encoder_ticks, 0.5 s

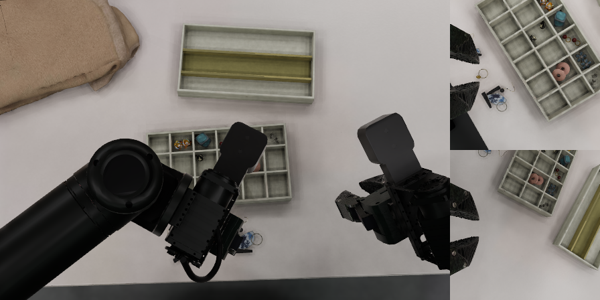R joints -3 -51 31 -121 -74 60 -36, 317 -198 86, 34 16 -93, 43 -90 0, 24. L joints -27 20 -57 -93 108 66 79, 268 16 59, 5 -4 -100, -51 -86 1, 27. Camera 157 3 943, 26 -1 -97, -4 -100 0
2013,1471,2396,668,1204,2735,1636,24,1741,2279,1402,990,3280,2805,2951,27

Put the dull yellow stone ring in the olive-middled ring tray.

2013,1471,2396,668,1204,2735,1636,25,1709,2294,1339,1001,3321,2755,2951,27
